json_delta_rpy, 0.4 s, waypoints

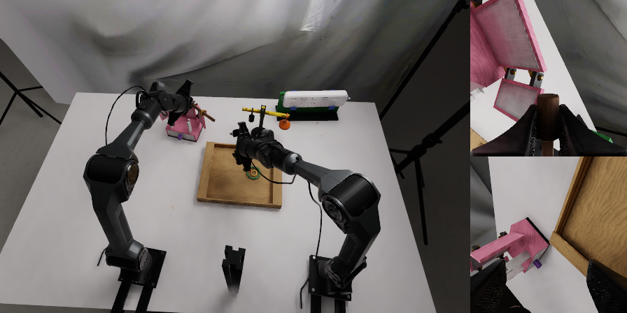R 391 17 150, 58 46 -67, -69 -15 -71, 68. L 519 187 209, 65 -26 -71, 58 -44 69, 17. Camera -119 -6 930, 51 2 -86, 5 -100 0

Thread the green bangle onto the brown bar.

{"right": {"position": {"x": -19.3, "y": -34.5, "z": -38.0}, "rotation": {"roll": -14.0, "pitch": 16.2, "yaw": -1.7}}, "left": {"rotation": {"roll": 0.0, "pitch": -0.1, "yaw": 0.0}, "grip": 0.00}}
